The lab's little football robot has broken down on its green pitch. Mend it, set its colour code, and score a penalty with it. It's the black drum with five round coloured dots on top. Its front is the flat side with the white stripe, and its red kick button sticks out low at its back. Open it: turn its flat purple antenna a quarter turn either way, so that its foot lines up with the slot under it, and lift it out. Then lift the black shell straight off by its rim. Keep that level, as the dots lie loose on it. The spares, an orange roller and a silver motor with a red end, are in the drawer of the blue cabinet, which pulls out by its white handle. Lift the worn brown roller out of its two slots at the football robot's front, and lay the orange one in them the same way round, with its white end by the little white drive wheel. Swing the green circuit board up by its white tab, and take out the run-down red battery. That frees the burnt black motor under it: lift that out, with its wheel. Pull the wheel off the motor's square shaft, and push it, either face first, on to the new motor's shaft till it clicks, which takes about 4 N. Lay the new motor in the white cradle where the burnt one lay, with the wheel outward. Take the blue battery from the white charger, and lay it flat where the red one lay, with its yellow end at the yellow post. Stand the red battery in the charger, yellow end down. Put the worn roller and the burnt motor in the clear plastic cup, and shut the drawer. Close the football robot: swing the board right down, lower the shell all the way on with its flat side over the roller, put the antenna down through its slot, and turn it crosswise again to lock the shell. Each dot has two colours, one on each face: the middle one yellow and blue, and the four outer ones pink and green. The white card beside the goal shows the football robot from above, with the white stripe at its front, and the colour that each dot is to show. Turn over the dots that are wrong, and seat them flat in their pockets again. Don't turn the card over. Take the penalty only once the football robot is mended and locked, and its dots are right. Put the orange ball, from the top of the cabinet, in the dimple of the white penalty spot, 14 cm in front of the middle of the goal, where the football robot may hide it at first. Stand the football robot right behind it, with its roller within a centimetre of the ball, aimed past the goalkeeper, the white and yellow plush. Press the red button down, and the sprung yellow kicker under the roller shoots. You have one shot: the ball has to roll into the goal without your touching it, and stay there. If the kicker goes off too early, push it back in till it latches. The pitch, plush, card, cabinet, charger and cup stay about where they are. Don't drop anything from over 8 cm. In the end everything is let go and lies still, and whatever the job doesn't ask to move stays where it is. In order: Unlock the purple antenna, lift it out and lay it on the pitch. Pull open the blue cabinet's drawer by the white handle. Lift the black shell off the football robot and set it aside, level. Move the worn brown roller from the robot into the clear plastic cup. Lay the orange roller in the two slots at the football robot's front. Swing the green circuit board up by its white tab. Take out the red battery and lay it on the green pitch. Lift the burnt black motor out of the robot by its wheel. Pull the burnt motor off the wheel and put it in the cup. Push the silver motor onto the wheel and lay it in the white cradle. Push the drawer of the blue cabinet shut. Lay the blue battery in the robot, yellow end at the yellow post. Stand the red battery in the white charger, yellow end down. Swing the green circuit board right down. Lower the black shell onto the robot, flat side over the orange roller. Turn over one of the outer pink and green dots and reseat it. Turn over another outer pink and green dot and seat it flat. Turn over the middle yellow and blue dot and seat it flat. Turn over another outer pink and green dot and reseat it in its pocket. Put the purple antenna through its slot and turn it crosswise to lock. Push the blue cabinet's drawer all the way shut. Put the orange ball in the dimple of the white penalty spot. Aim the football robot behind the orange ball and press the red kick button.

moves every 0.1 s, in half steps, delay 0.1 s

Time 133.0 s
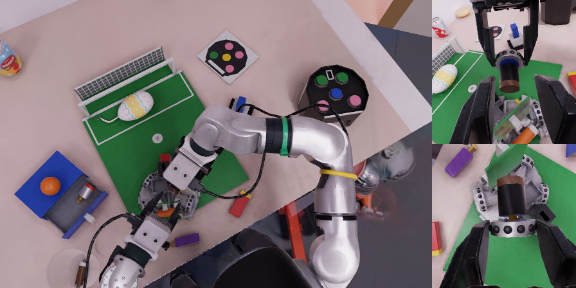C571 R481694298464590474420485558041e544652301 L477684284545531584583522448034e443666201

R494466491504498509490 L489490507495500504500
R494468491504498509490 L488488509498500503500
R495468492504498509490 L490488508498500503500
R494468491504496509490 L490488508498500503500
R494468494505498508490 L490488508498502503500
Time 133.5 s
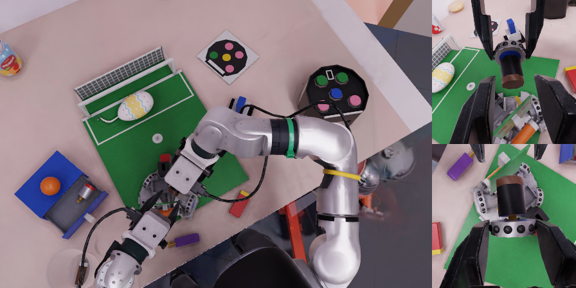C571 R482690296462589476420481557041e546650300 L477684285546537581580522444034e442665202

R493474496503498507490 L490488508
R494480499 L490490508
R494484499 L491490506
R494484499 L491488506
R494484499 L490488508
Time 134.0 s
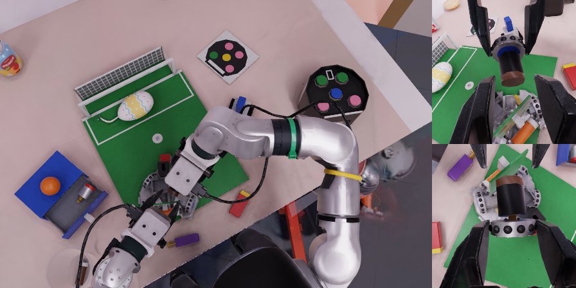C571 R481688296462589477420480556041e546649300 L477684285547539579579521443034e442664203

R494484499 L491488506
R496488500 L495492504
R497492501 L499496502
R498496499
hold
